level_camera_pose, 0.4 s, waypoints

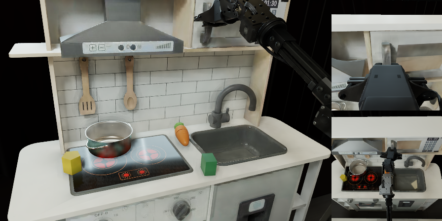R 104 55 659, -23 23 94, 97 -1 24, 14. Camera 446, 1 39 92, 100 -4 0
R526514415477523594597499524014

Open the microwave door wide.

R539514397463524590593499538000
